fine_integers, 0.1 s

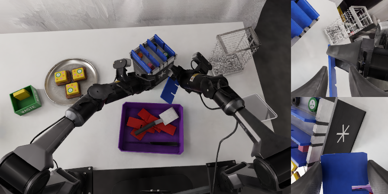R 363 -120 195, 54 35 -77, -38 -71 -59, 55. L 328 -22 270, 47 -77 -43, -35 -61 71, 27. Camera -2 0 906, 38 1 -93, -4 -100 -2
36345,-11966,19501,-24338,7389,-5924,5533,32808,-2161,27041,20983,-1185,7512,2678

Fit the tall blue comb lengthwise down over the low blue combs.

37214,-9611,24122,-22756,7359,-6779,1397,32822,-2151,27041,20983,-1192,7518,2566
